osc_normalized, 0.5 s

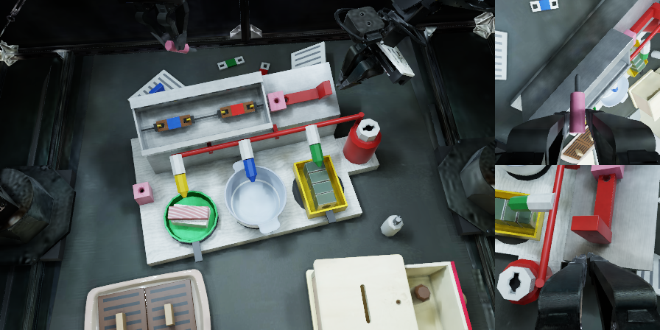R 169 -173 167, -22 60 -77, 94 34 0, 0. L 206 127 258, -34 -27 -90, -48 -77 42, 15. Camera -283 18 805, 42 0 -91, -5 -100 -2

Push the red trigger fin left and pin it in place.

[0.000, 0.000, 0.000, 0.000, 0.000, 0.000, 1.00, -0.129, -0.382, 0.055, 0.105, 0.142, 0.541, 1.00]
